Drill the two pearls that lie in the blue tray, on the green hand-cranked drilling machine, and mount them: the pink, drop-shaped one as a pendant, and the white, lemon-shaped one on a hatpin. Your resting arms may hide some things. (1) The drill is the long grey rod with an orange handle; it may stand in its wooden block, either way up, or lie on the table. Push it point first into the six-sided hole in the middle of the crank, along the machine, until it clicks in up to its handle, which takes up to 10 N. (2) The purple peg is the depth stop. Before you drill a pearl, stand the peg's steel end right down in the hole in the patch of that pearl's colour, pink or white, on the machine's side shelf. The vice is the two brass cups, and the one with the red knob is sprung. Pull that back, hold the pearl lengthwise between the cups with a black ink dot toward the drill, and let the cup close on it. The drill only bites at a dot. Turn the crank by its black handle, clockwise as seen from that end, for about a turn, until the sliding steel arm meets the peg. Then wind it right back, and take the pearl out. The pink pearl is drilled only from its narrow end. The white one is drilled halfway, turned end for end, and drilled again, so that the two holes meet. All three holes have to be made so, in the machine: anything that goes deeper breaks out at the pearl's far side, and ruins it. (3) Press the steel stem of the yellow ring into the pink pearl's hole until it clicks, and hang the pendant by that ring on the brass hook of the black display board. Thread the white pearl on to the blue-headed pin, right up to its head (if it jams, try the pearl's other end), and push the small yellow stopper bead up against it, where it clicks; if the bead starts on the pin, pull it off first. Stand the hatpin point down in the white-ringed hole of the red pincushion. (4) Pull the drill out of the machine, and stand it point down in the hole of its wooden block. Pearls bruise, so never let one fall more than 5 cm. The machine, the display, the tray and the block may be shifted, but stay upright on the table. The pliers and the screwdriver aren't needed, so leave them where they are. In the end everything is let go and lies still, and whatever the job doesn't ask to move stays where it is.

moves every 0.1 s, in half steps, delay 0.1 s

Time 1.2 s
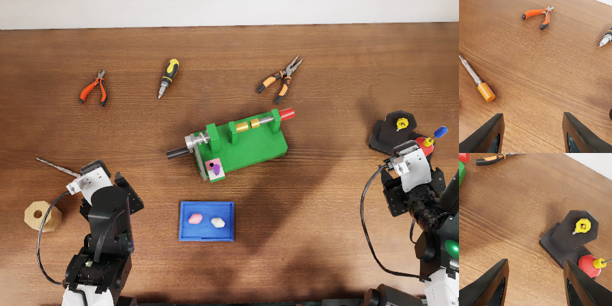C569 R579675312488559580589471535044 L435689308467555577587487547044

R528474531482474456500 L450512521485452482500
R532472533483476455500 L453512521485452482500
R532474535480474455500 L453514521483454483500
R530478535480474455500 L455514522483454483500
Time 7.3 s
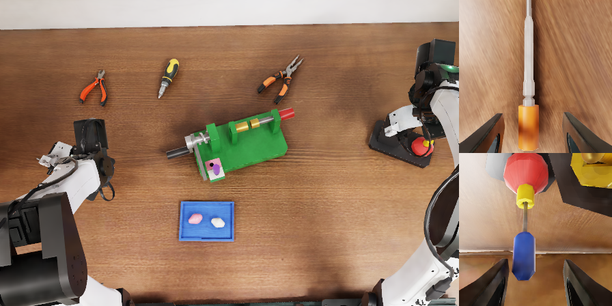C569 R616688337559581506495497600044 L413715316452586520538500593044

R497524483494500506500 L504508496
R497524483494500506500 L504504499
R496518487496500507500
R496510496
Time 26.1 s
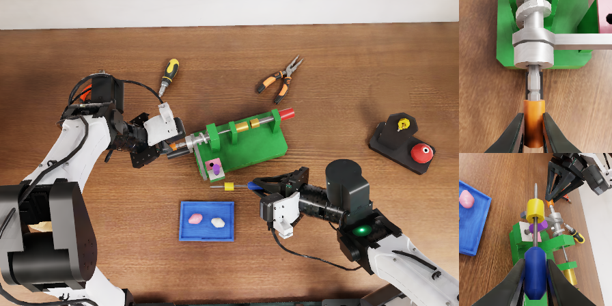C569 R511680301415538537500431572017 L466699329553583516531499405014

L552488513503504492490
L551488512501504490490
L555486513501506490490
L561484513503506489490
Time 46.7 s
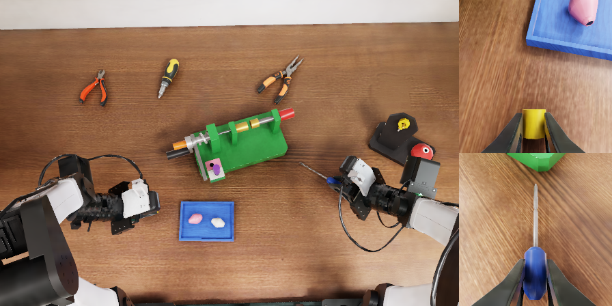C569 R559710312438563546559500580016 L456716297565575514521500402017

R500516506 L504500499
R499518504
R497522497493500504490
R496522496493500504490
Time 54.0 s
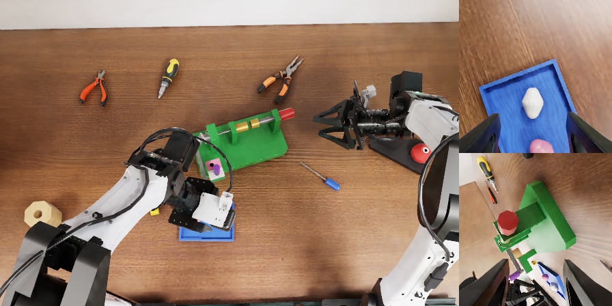C569 R549696343416550520538581455043 L491704289548586482466500406050

R480482525469516517500
R479488518476512513500
R480492520486508508500
R477494520487506507500
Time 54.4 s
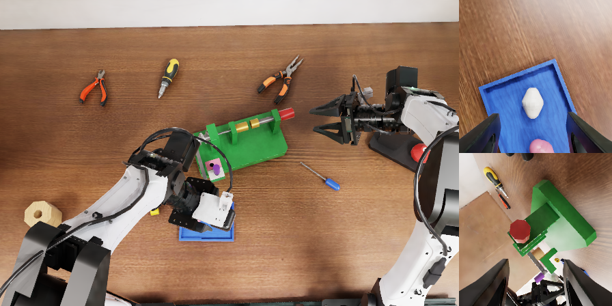C569 R547695345413546519526574438043 L491704289548586482466500406050

R476498515489504506500
R479500515489504506500
R479498515489504506500
R483498511493504504500
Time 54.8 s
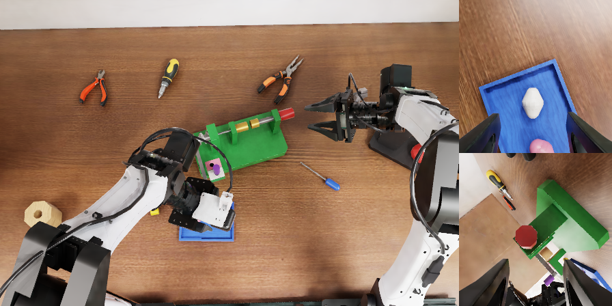C569 R544695347413544519521571433043 L491704289548586482466500406050

R487496510
R490498504
R492498500
R492500500
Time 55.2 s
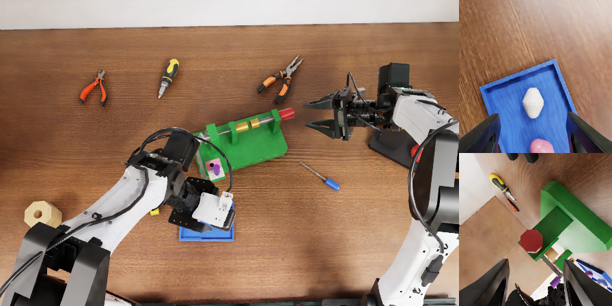C569 R543695348412543520519570431043 L491704290548586482466500406050

R492500500
R494500500
hold
hold
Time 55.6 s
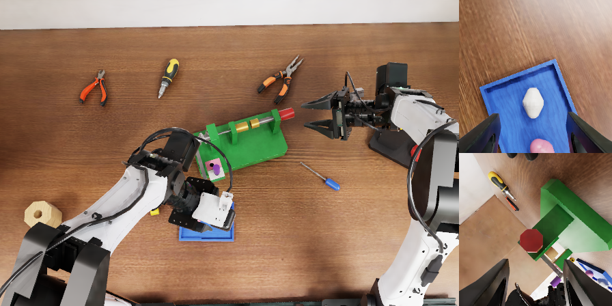C569 R542695348412543519519569431043 L491704290548586482466500406050

hold
R480502506501496499500 L504516499
R466506508 L508530497499502499500
R458508511500496500500 L506540489493502501500
R469510508 L500546477487502504500
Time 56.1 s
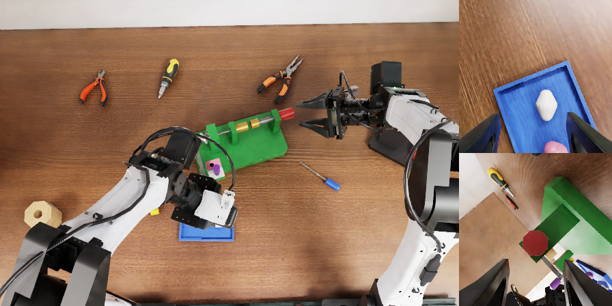C569 R538695349412543518521572433043 L493704292550586486465506407050

R480514506493502499500 L497548472486500506500
R486516506493502499500 L497546472487500504500
R487518504493502499500 L494544472486498506500
R490518504494502497500 L492542472486498506500
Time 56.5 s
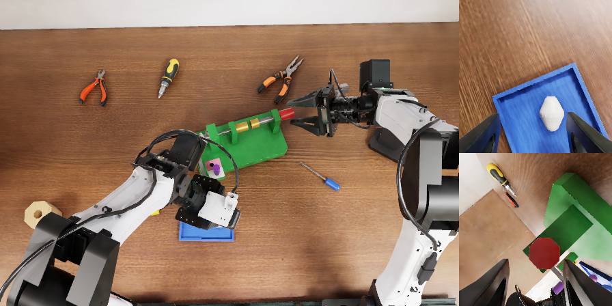C569 R534696350411542517521572433043 L494708292550586486463506407050

R490516504494504497500 L493540473486496506500
R490514504497504497500 L493540473486496506500
R492516500494504497500 L492538472484496507500
R496520496492504497500 L490536470484496507500
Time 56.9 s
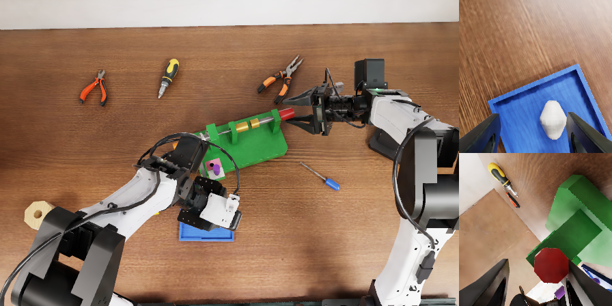C569 R531696351411541518521572434043 L495710292550585486463507407050

R496520496493502496500 L490534473486496506500
R497520497493502496500 L489532475486496506500
R499518496494502494500 L489530475486496506500
R503516497496504496500 L489528475486496506500
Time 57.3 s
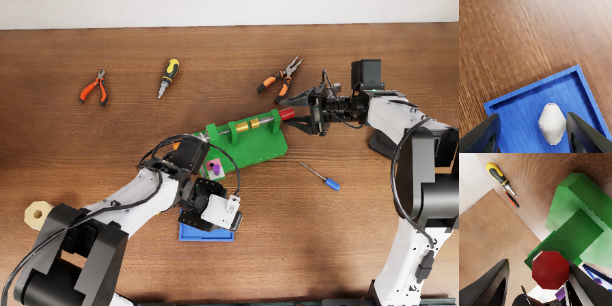C569 R530697351411541517521572433043 L495711292550585486463506407050

R504516499496504496500 L489526475486496506500
R506516497496504496500 L487526473486496506500
R504516496494502494500 L489526475486498506500
R506514497496502496500 L492520480490498504500
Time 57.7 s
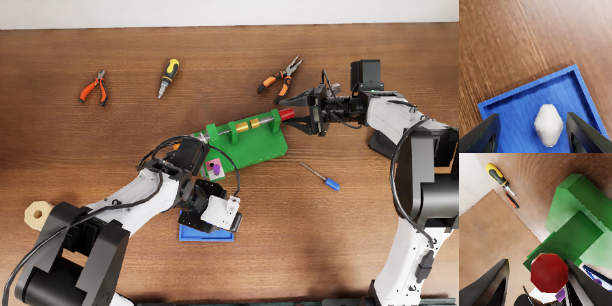C569 R530697351411542517520571433043 L495713291549586484463504407050

R504510499 L494510489494498503500
R501506499 L497504494
R501504499
R501504499
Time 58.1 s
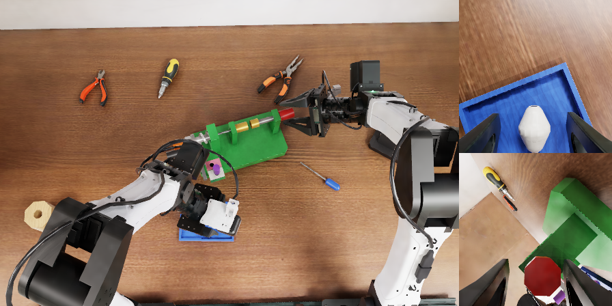C569 R530698351412543517521570432043 L494715289548586482464500407050

hold
hold
hold
R500498500500500500465 L500500500500500500460
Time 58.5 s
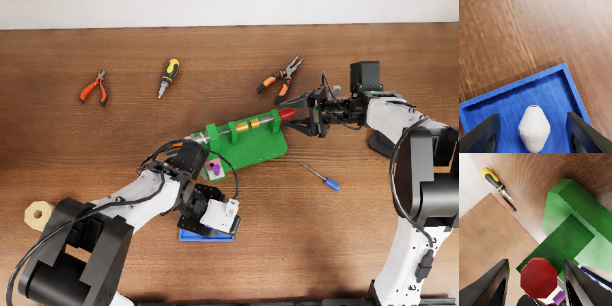C569 R530699351412544517521570432043 L494715289548586482465500407050

R500498500500500500465 L500500500500500500460
R500498500501500501484 L500500500500500500481
R500496503501500501488 L500500500500500500489
R499496501501500501488 L500500500500500500489
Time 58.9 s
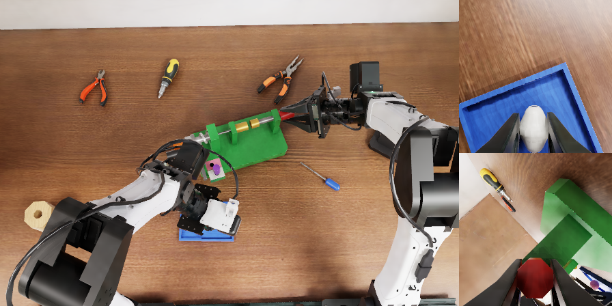C569 R531699350412544517521569431022 L494715289548586482465500407021

R499496501501500501488 L500500500500500500489
R499496501
R500496500
R500496500
R500496500
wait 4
R507498504 L499470499500496500490
R514498506 L496440499500492500490
R520498509 L497414506504490499490
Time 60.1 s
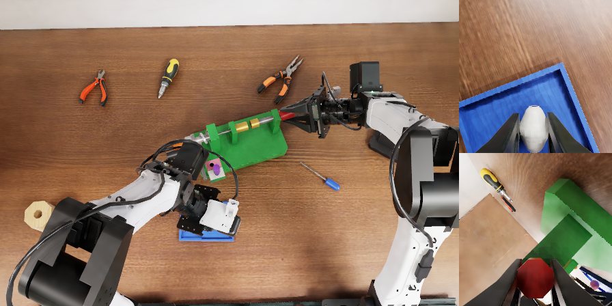C569 R531699350412544517521569431022 L493714287547586479465497406021

R524498510 L501396521511486494490
R530498513 L500392525513482493490
R535498516 L496396521513480493490
R542498517 L497396528511476494490
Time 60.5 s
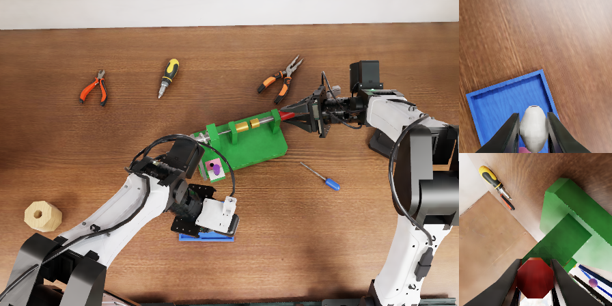C569 R531699350411543515522569431022 L492701285548586482470496405021

R547500519 L497392537511474494490
R548500520 L498396538511476494490
R548502520 L507416558511476494490
R551502520 L518436578510474496490
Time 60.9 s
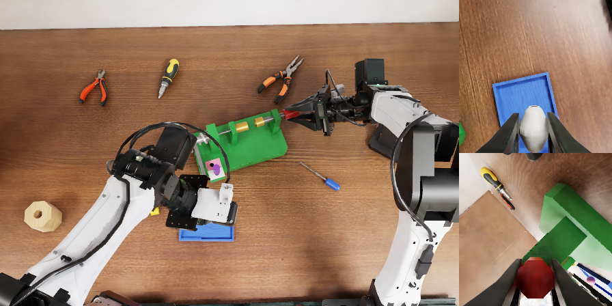C569 R534699351411543514522569431022 L492687288550586489480498402021

R551502520504504499490 L521452584506474497490
R544502519504504499490 L522470588503474497490
R538502516503506497490 L524478592504474499490
R535502516504506496490 L525480593506476497490
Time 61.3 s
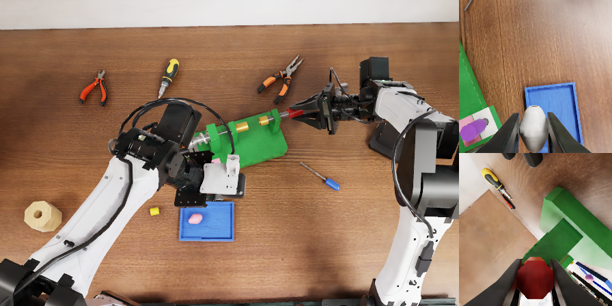C569 R536699352410542514522569431022 L496682300553585495491500400021

R535502516504506496490 L527484595506476500490
R537502514503506497490 L529484595506476500490
R537502514504506496490 L531486593507476499490
R535504516504506496490 L532490592507474499490
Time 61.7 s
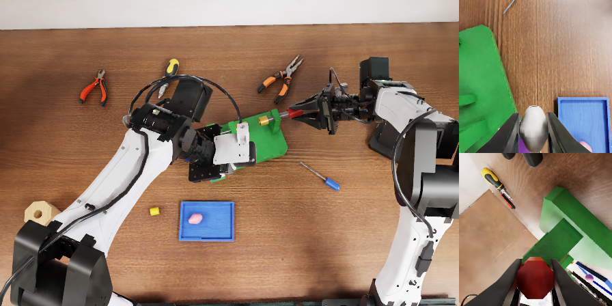C569 R536699352410542514522569431022 L501682314553585501502500400021

R535504516504506496490 L535494589506476500490
R537502514504506496490 L538496586506476500490
R537504514503506497490 L541500586506476500490
R535502516504506496490 L539502582504476499490
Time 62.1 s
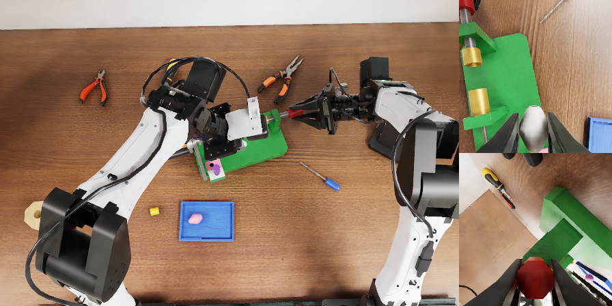C569 R536699352410542513522569431022 L507684327553584508513501401021

R535504516504506496490 L536502577504478499490
R537504514504506496490 L527498561506482500490
R537504514504506496490 L521498550507486499490
R537502514504506496490 L518500544508488500490
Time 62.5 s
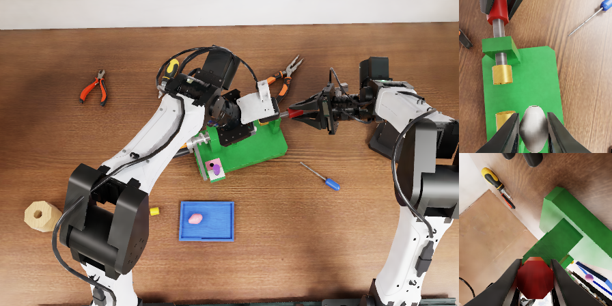C569 R536699352410542513522569431022 L512688336552584513523501403021

R535502516504506496490 L515502541507490499490
R535504516504506496490 L514502537506492500490
R537504514504506496490 L513498533506492500490
R537504514504506496490 L513494533508494500490
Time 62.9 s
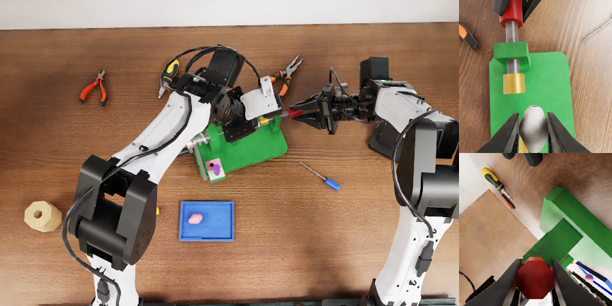C569 R536699352410542513522569431022 L514691340552584515527500404021

R537502514504506496490 L514492531508494500490
R535504516504506496490 L511492531508494500490
R535502516504506496490 L511494531508494500490
R537504514504506496490 L510490527508496500490
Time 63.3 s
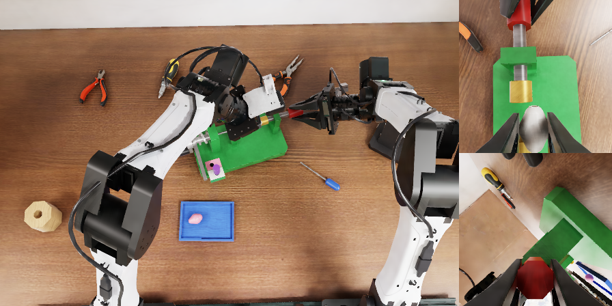C569 R536699352410542513522569431022 L515693342551584516529501404021

R537504514504506496490 L508486523508496500490
R537504514504506496490 L507482521508498500490
R535504516504506496490 L506480520507498499490
R535502516504506496490 L506482520507498499490
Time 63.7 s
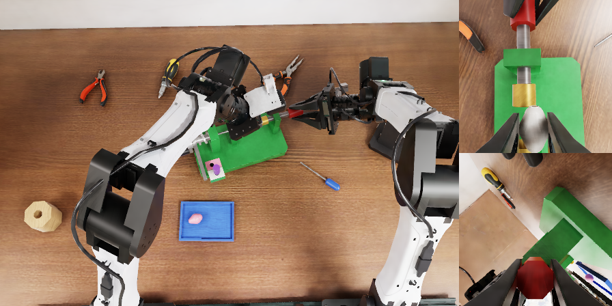C569 R536699352410542513522569431022 L515694343551584517530501405021

R537504514504506496490 L504484518507498499490
R537504514504506496490 L503488514506500500490
R537502514504506496490 L501492510
R537504514504506496490 L500496506
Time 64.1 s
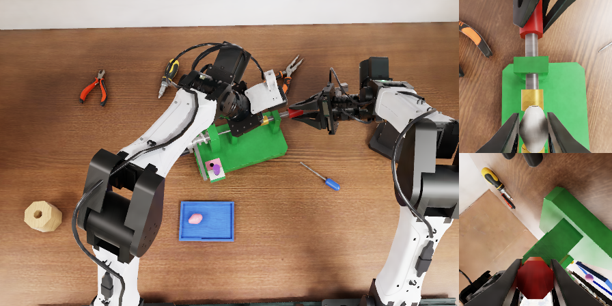C569 R536699352410542513522569431022 L516692345552583519531503405021

R537504514504506496490
R537504514504506496490
R535504516504506496490
R542504520506506494490
R547504524506508494490
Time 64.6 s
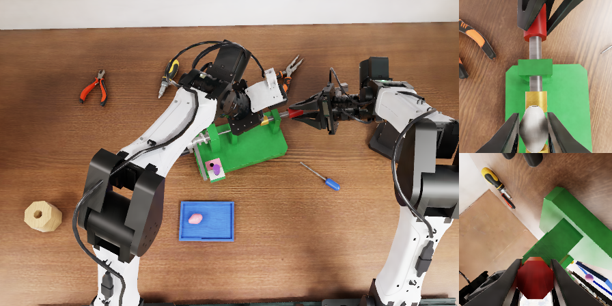C569 R536699352410542513522569431022 L516692345552583520531504405021

R549506527507508493490
R552506530509508492490 L497504500503500503490
R556508531507508490490 L494508500506500503490
R558508533509510489490 L493512501507500504490
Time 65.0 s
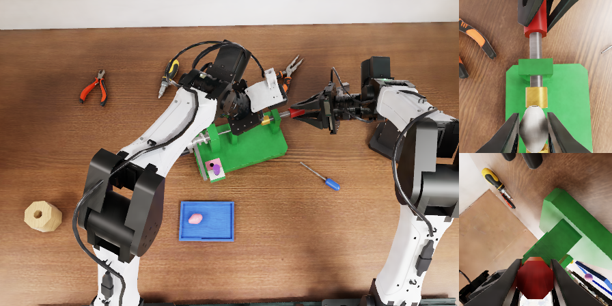C569 R537699352410542513522569431022 L516692346551583521531505405021

R552508533509510489490 L493512496
R551508531509510489490 L493510490
R551508531509510489490 L496506490
R551508531509510489490 L496504490
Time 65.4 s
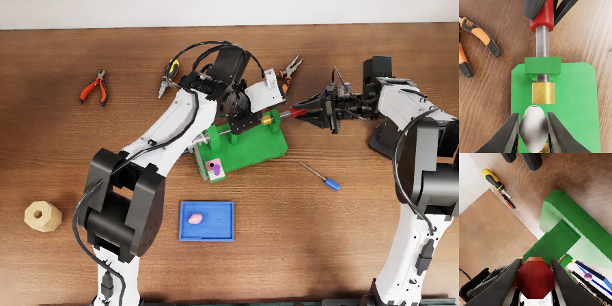C569 R537699352410542513522569431022 L516693347550584523531507405021

R551508531509510489490 L497502492
R549508530509510489490 L499502490
R551508531509510489490 L499498493
R549508530509510489490 L501492496
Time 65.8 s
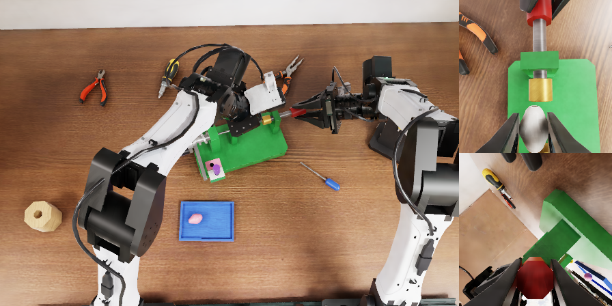C569 R537699352410542513522569431022 L515695346549584522531506405021

R551508531509510489490 L501486499
R551508531509510489490 L500486500
R551508531509510489490 L500486500
R551508531509510489490 L501488501
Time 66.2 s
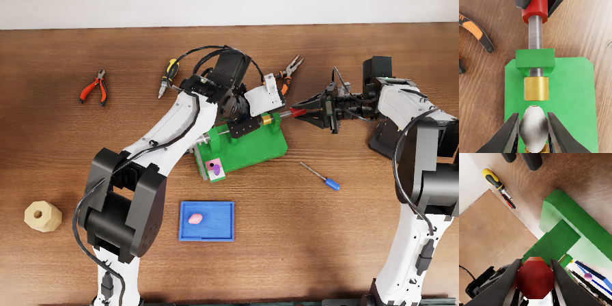C569 R537699352410542513522569431022 L515695345549584522531506405021

R551508531509510489490 L501492501
R551508531509510489490
R551508531509510489490
R551508531509510489490
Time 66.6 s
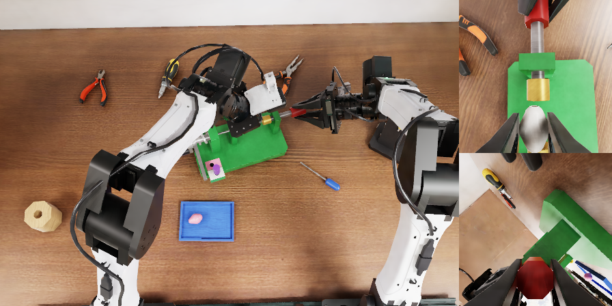C569 R537699352410542513522569431022 L515693345550584523531507405021

R554510531507510487490 L500502500503500500490
R559514531506510486490 L499504501506500503490
R559512531507510487490 L499504499
R554512531507510487490
R551512528507510487490
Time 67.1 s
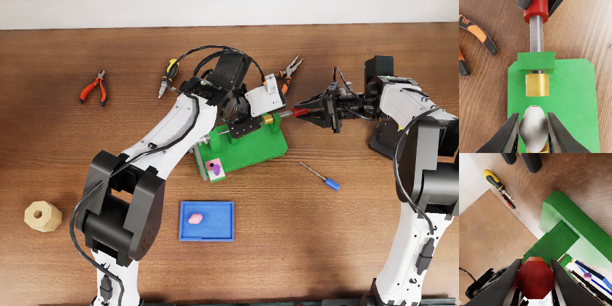C569 R538699353410542513522569431022 L515694345549584524530509405021

R551512528507510487490
R551512528507510487490 L499504501
R551512528507510487490 L499510501499500501490
R551512528507510487490 L499518499
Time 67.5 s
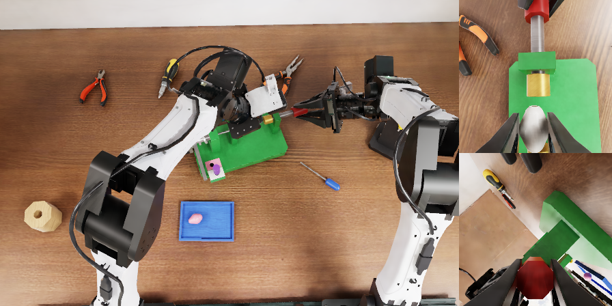C569 R538699353410542513522569431022 L515694345549584525531510405021

R551512528507510487490 L499522499496500501490
R551512528507510487490 L499522499
R551512528507510487490 L499524499494500503490
R551512528507510487490 L497530497493500504490
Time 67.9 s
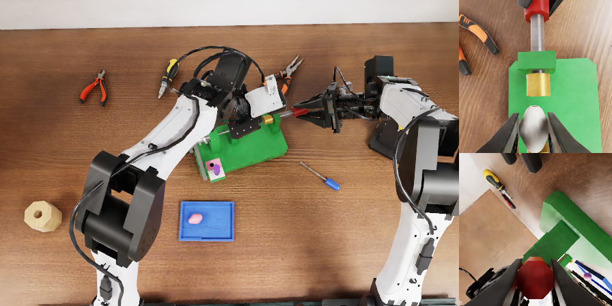C569 R538699353410542513522569431022 L515694345549584525530510405021

R551512528507510487490 L497532497493500504490
R551512528507510487490 L497534497492500503490
R551512528507510487490 L497534497492500503490
R551512528507510487490 L497534497492500503490
R551512528507510487490 L497534497492500503490
R551512528507510487490 L497534497492500503490
R551512528507510487490 L497532497492500503490
R551512528507510487490 L499522499
R551512528507510487490 L500508500
R551512528507510487490
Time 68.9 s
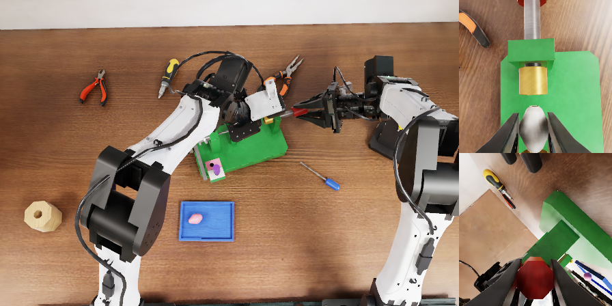C569 R538699353410542513522569431022 L515699345547586522530507405021

R551512528507510487490 L501494504
R551512528507510487490 L503494503
R551512528507510487490 L503494503
R551512528507510487490 L503494503
R551512528507510487490 L503496503
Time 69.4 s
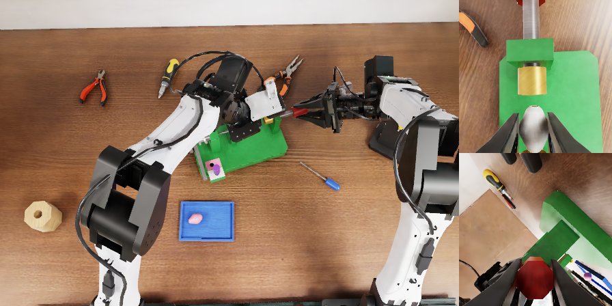C569 R538699353410542513522569431022 L515699345547586521530507405021

R551512528507510487490
R551512528507510487490
R551512528507510487490
R551512528507510487490
R541510524506510489490
R532508521506510489490
R523508517504510490490
R513506513504510490490
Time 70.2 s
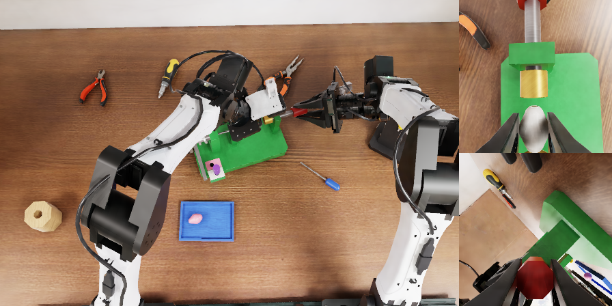C569 R538699352410541513522570432022 L515699345547585522530507405021

R511506511503510489490
R511504509503510489490
R511502509503510489490
R507502507501510490490
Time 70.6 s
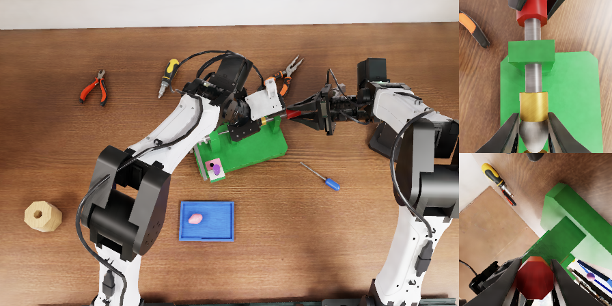C569 R534699351409540513521570432022 L515699345547586521530507405021

R500500503501508490490
R494500500501506490490 L503498503
R496498501500506492490 L506498503
R494498500500506492490 L501498501
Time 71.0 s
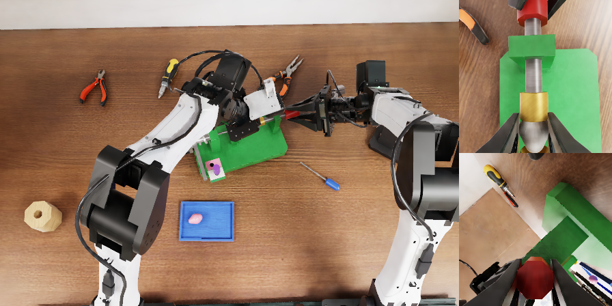C569 R533699351410540515520570432023 L514699345547586520531506405021

R490498499500504492490 L501500501
R487496496500504492490 L499500501
R487496496500504492490 L499500501507500499490
R489496497499502493490 L496502499507500499490
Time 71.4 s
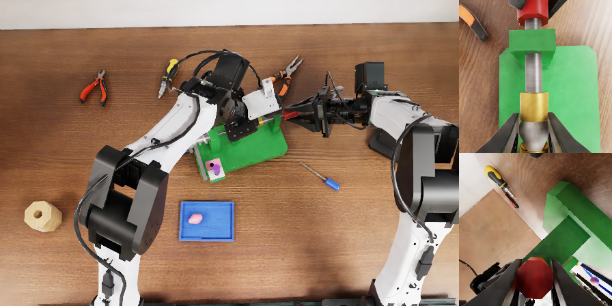C569 R532699351410540516519571432023 L513699344547586520531505405021

R493498499499502493490 L493502499507502499490
R496498499500502492490 L493502499
R496498499500502492490 L496502499
R496498499500502492490 L496502499
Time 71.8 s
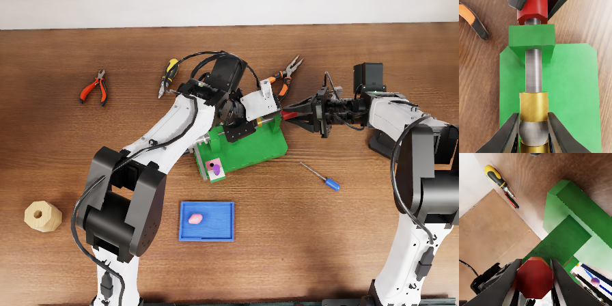C569 R532699351410540517519571432023 L512699344547586520531506405021

R497496500499502493490
R497496500500502494490
R497496500
R497496500
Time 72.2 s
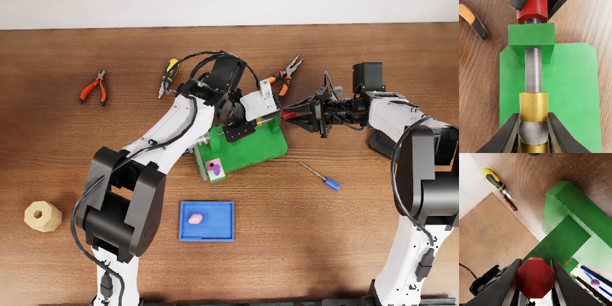C569 R532699351411543517520570431023 L512699344547586520531506405021

R497496500
R497496500
R497496500
R497496500
hold
R497498500500498500517 L499502499504500499516
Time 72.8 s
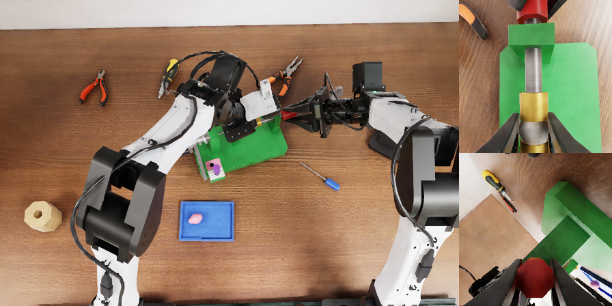C569 R532699351412544518520569431022 L512699344547586520531506405021

R497498500500498500517 L499502499503500500516
R499496501501498501512 L497502497503500500511
R510492507 L494502491
R513492507 L496500496
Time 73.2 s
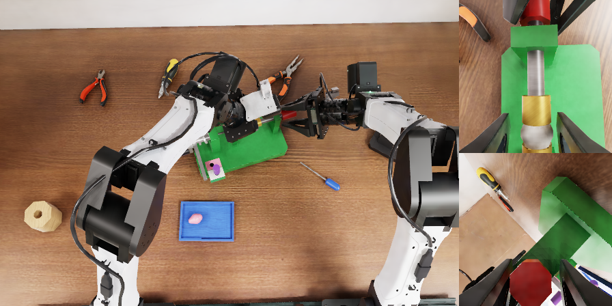C569 R530700350412545516522568431038 L513700344548585521530507405035

R510492507 L497492500
R508492506 L499490501
R506492506 L499490501
R503492506 L499490501
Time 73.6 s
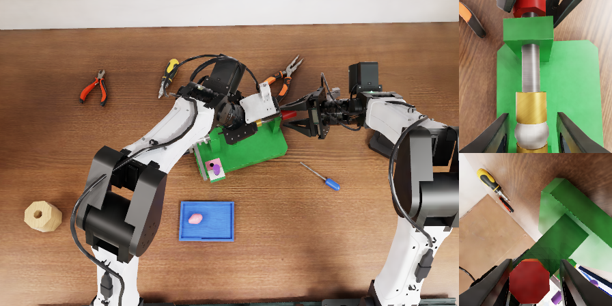C569 R531700350412545516522568430038 L512700344547586521530506405035

R499492504 L499490501
R500496503 L500492503
L500496500
L500500500
